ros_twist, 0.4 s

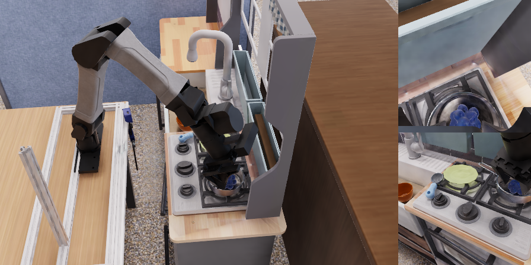R 374 -189 36, 49 -23 -84, -42 -91 0, 53. Camera 250 -908 899, 6 72 -69, 100 -9 -1

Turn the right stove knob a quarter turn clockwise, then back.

twist: {linear: {x: -0.001, y: 0.001, z: 0.034}, angular: {x: 0.00, y: 0.00, z: 0.00}}
gripper: {position: 0.053}
